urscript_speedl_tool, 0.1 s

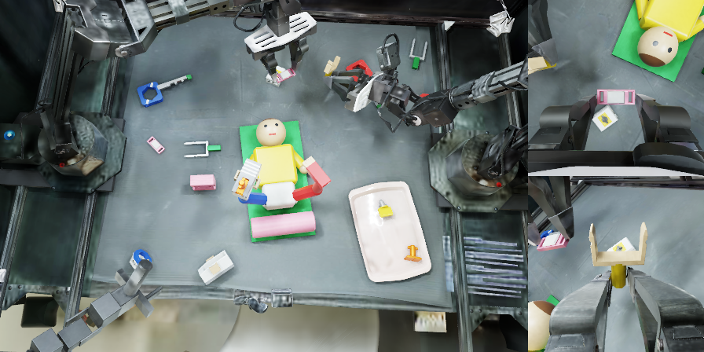R 164 803 469, -79 26 55, 60 48 64, 11. L 55 776 469, 8 97 -22, -86 -4 -50, 46. Camera 909, 1 96 28, 100 -1 0

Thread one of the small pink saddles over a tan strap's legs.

speedl(in_tool([0.010, -0.050, 0.075, 0.01, 0.01, -0.67]), a=5) # right
rq_move(255) # right
speedl(in_tool([0.007, -0.006, -0.115, 0.17, 0.02, -0.67]), a=5) # left
rq_move(255) # left
